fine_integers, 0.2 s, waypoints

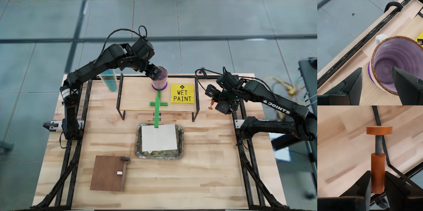R 146 -285 147, 26 34 -90, 32 85 42, 14. L 250 39 280, 41 -42 -81, -69 -72 3, 34. Camera -300 -7 1038, 42 1 -91, 0 -100 -1
14611,-28499,14685,5543,28337,5894,1382,24967,3884,28031,25724,-10160,8146,3390

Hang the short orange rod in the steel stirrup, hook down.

13809,-28321,16510,7734,27612,7507,0,24962,3876,28053,25715,-10162,8149,3520
